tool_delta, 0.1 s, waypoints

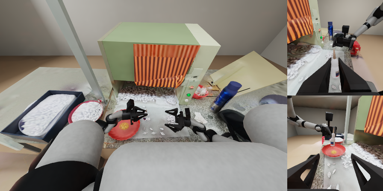R 142 515 309, -98 -9 17, 17 -1 99, 89. L 10 479 319, 98 12 18, 18 -1 -98, 20. Base. Camera 699, 0 72 70, 100 0 0

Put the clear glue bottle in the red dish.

R497499474500497502501 L488496482501493500490 B500500500
